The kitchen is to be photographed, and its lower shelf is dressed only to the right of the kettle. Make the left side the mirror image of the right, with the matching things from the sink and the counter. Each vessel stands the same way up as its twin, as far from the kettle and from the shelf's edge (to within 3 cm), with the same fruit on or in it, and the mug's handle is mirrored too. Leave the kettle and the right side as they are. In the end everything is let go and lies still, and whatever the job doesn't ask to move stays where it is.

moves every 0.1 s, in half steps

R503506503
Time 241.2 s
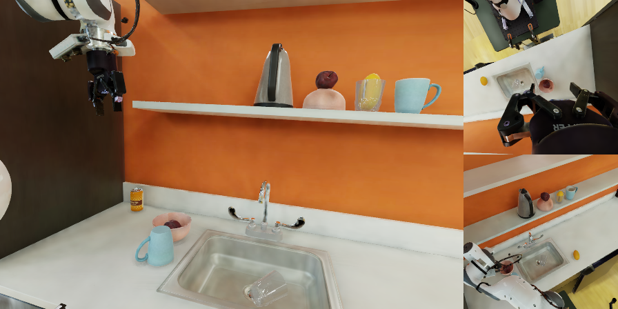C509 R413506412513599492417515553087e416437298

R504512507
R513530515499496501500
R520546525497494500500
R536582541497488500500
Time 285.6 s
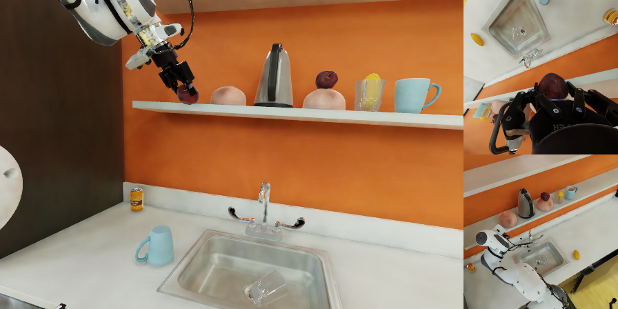C509 R465483446545581537430507571072e423437303

R594358544516466501490
R595360551518466498490
R597376564518466493490
R597390575518468490490
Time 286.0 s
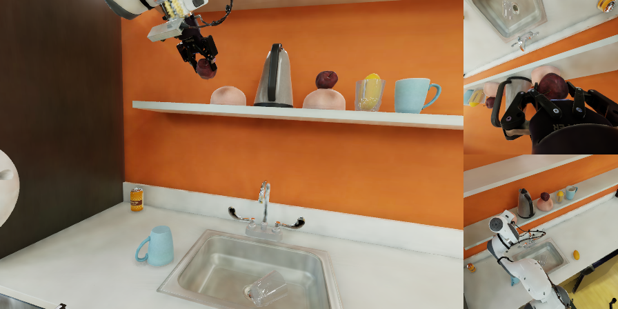C509 R479462451538575553420499560072e426437303

R590424588513474490490
R582454597508480489490
R566488601503486491490
R555508601500488494490
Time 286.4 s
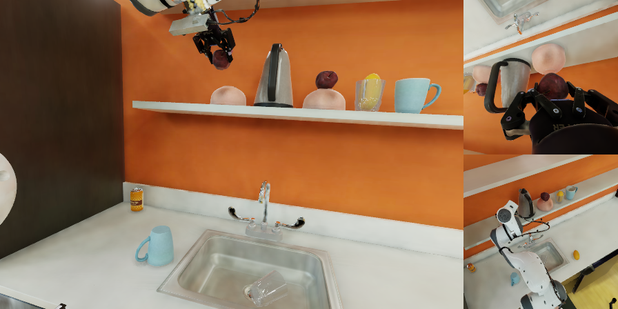C509 R491455460537570561416498554072e429438311

R542520591499492496490
R536522580497494497490
R526518562496494496490
R522512549497494497490
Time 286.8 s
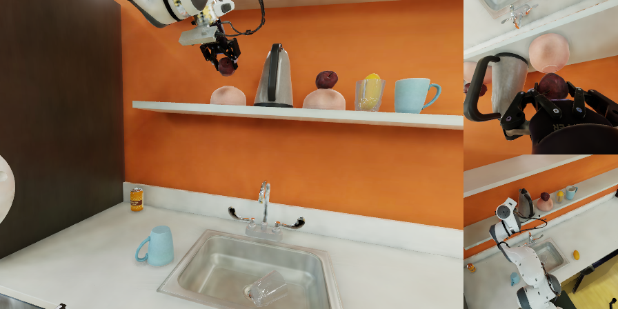C509 R495458469537570561415498553072e431441320

R515504537497494497490
R510502527497494497490
R507500521496494499490
R506502517496494499490
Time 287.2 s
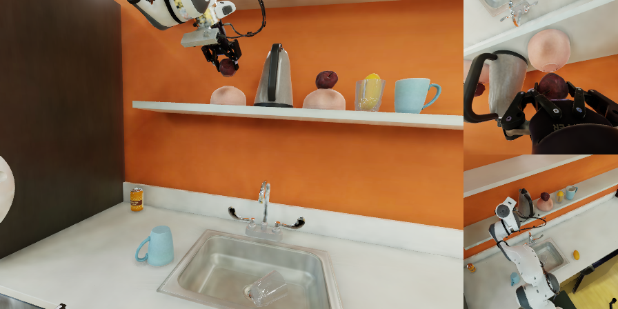C509 R496458471537570561415498553072e432442322

R507504515496494499490
R506506514496494499490
R504506513496496499490
R502504510
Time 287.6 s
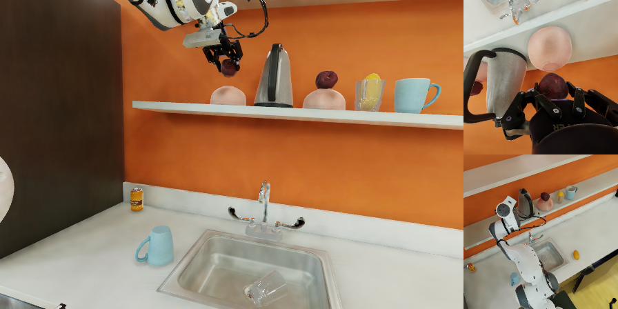C509 R497458472537570561414500552072e432443324

R499502504
hold
hold
R499500496
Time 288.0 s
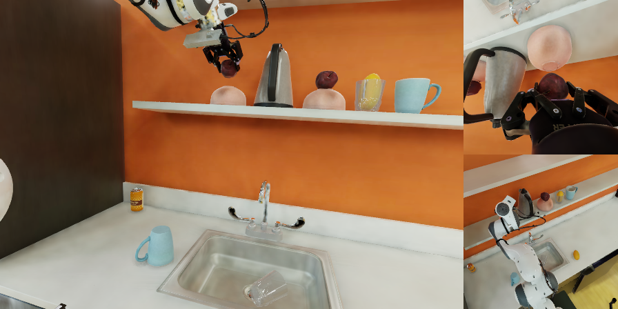C509 R497458473536571561414500551072e433443325

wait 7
R500506500
R500510503
R501520507
R503528514
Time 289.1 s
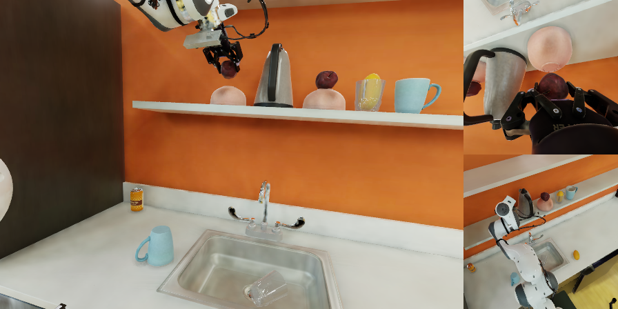C509 R497460473536571560414500551072e433443325

R504534518
R507536521
R506532520
R506528514
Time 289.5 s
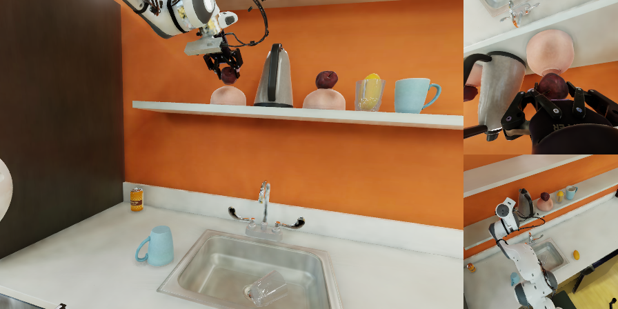C509 R497465474536572559414501551072e433444326

R504520510
R501514507
R501506507
R501502507
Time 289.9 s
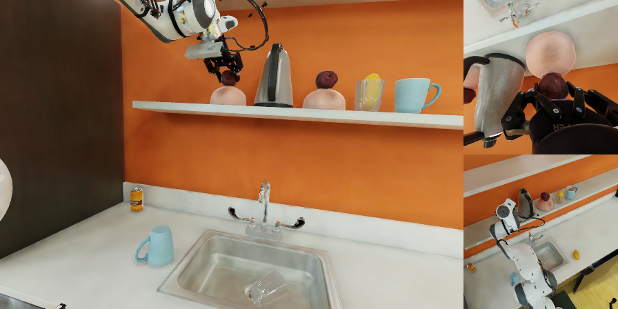C509 R497467475535572559414501551072e433444326

R501500504
R501500504
R501500504
hold
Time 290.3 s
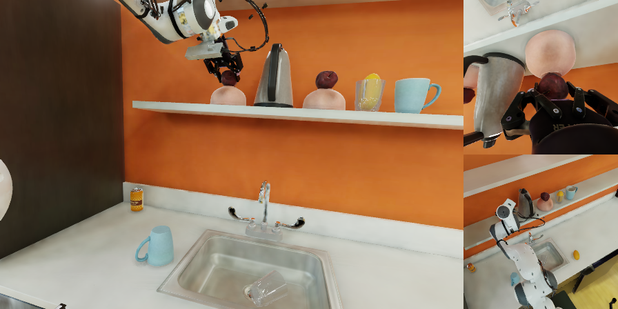C509 R497467475536571561414500550072e433444326

R501500501503502500514
R500500500500502500513
R500498497500500500513
R500498497500500500506
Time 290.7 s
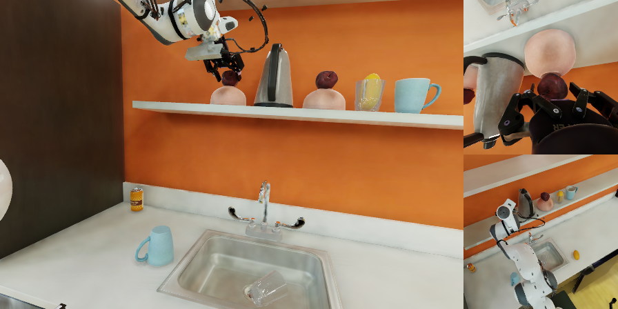C509 R498468476536571561414500551085e433444326

hold
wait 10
R499496496
R494490492
R487472476
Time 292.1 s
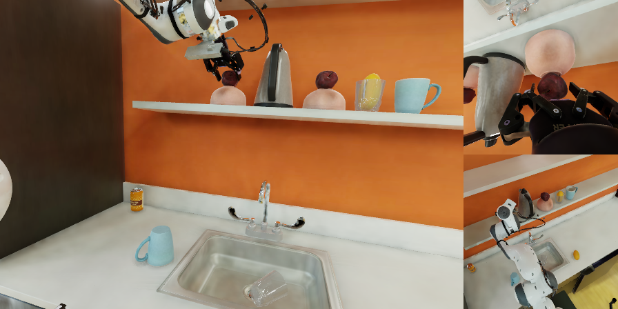C509 R497466475536570561414500551084e433443325

R478456462
R468438444
R460428430
R455452426494502503500
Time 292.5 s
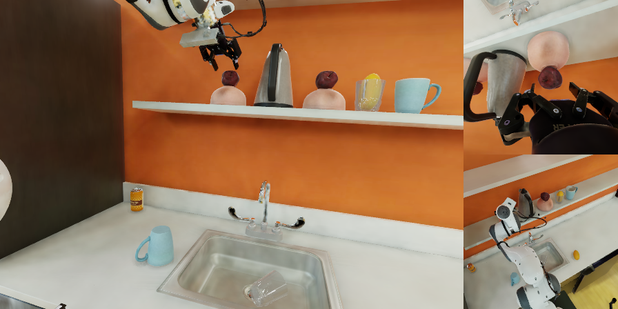C509 R494457469536570562414500550084e431441319

R454478430490502504500
R448532430482500510500
R443570430475500514500
R438612429469502520500
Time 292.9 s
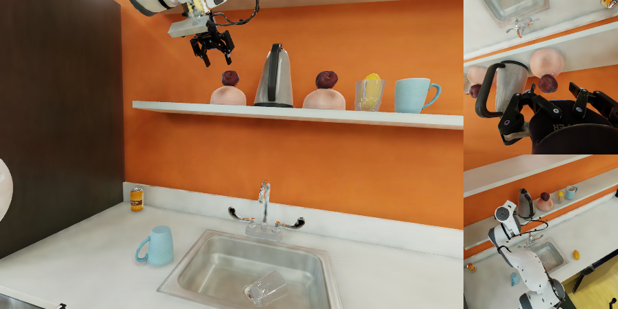C509 R487460458533576556414501550084e428438311

R434638427468504524500
R433656431469508526500
R433664434471510527500
R433666437472514529500
